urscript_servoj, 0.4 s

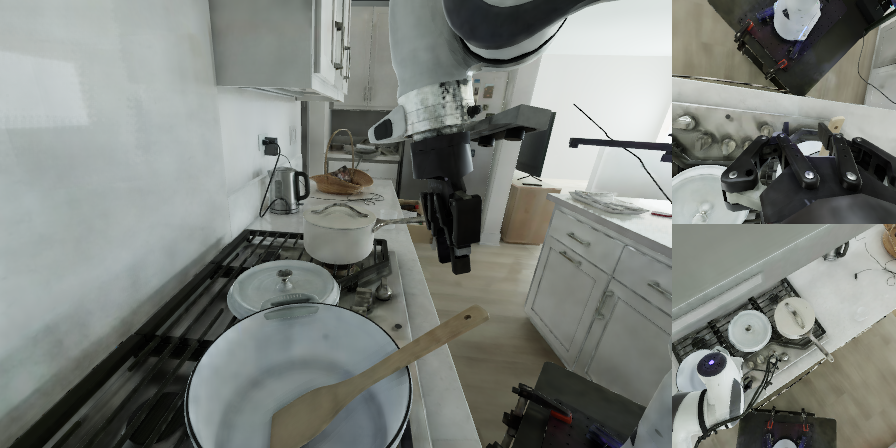R joints -24 -28 42 -118 21 80 -33, 319 211 245, -29 -1 -96, -67 72 19, 44. Camera 196 586 426, 63 -69 -35, -73 -68 3
servoj([-0.4263, -0.4858, 0.7376, -2.0538, 0.3631, 1.3987, -0.5748])
rq_move(125)

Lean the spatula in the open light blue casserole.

servoj([-0.4193, -0.5055, 0.6877, -2.0654, 0.3441, 1.3685, -0.6244])
